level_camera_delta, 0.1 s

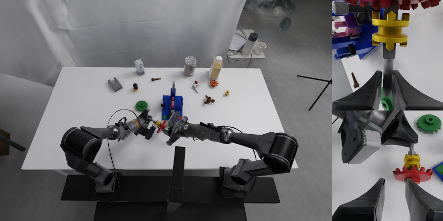R 16 783 375, -65 67 36, 53 6 85, 24. L -77 855 469, 46 63 63, -41 78 -48, 10. Camera 927, 1 85 52, 100 -2 0

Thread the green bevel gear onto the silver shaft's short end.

R524512502480504494499 L516492514509509487490
